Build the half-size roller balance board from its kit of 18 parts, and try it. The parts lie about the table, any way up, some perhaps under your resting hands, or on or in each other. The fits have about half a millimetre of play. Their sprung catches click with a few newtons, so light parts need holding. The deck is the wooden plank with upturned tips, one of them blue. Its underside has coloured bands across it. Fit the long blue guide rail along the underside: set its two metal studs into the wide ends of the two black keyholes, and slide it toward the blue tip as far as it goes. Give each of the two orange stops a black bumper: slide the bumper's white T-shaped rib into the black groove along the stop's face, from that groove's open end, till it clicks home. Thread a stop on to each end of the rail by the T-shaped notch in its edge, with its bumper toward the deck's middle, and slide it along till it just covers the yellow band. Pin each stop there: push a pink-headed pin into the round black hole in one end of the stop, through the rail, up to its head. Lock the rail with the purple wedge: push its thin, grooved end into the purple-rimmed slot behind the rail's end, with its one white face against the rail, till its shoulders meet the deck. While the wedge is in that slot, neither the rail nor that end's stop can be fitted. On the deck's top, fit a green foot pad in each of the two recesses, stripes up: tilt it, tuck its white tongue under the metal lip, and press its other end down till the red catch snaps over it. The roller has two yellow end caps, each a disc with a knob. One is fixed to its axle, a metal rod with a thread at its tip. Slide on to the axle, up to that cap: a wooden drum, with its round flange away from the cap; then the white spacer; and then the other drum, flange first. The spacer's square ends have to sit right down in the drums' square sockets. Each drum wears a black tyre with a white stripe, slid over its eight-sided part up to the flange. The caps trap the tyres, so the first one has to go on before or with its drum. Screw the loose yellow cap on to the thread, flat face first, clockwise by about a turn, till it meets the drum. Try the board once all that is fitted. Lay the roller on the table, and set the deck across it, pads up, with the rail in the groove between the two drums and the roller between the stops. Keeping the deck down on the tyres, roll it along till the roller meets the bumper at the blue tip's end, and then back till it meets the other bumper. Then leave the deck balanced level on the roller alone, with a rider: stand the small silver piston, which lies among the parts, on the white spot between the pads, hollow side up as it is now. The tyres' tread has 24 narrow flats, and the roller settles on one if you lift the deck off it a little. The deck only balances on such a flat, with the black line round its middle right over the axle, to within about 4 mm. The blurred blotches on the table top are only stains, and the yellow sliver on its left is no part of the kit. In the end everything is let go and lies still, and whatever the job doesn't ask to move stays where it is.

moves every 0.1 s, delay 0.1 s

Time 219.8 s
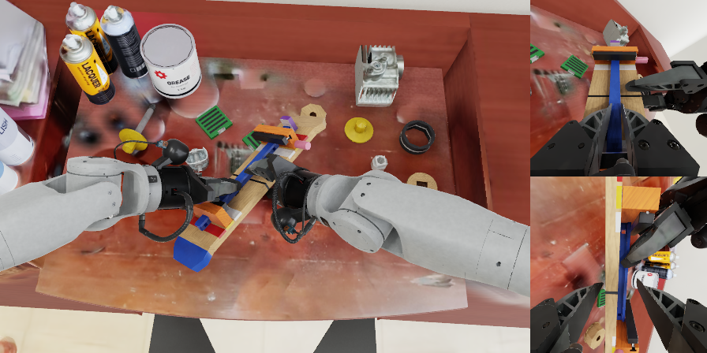C567 R498704337437564543450423541060e603631270 L491705335577558526563436456018e389634266

R497503503
R497503502499501501500e494493505
R497503502e493492504
R499503503
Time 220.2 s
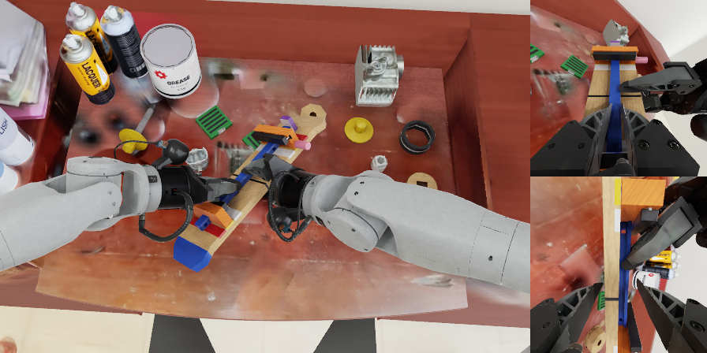C567 R496706337437564543452423543060e601631272 L491705335577558526563436456018e389634266

R499502503
R498501502
R498502501
R498502502
